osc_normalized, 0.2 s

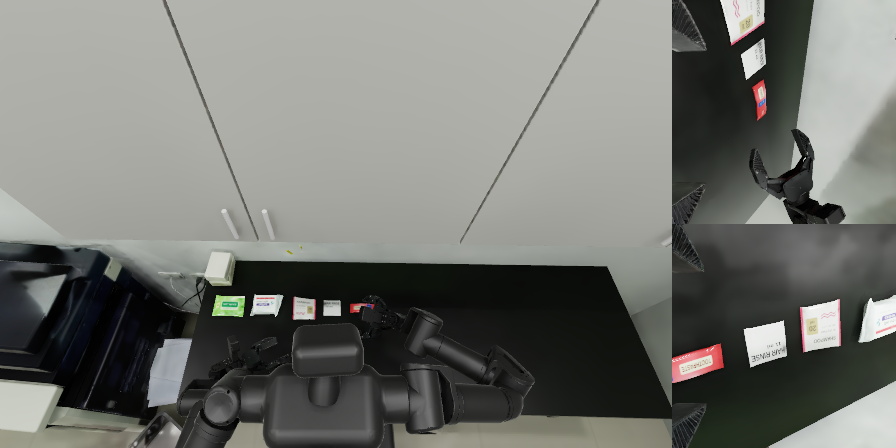R 342 -103 110, 34 54 -77, 94 -20 27, 108. L 207 158 150, 51 -82 -25, -63 -55 54, 108. Camera -97 -40 1403, 55 3 -83, 2 -100 -1

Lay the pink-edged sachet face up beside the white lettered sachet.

done
